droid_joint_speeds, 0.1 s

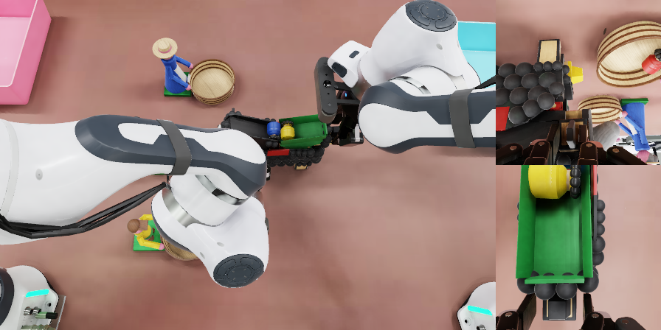R joints 21 4 21 -138 13 147 -61, 372 -169 150, -1 17 -99, 100 6 0, 47. L joints -68 16 -6 -129 73 127 50, 307 50 154, 76 8 -65, -4 100 7, 19. Camera -4 -1 896, 36 3 -93, 3 -100 -2

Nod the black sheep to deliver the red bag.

[-0.02, -0.26, -0.01, 0.10, 0.00, -0.38, 0.04, 0.43, -0.01, 0.00, 0.00, -0.02, 0.03, -0.01, -0.02, 0.73]
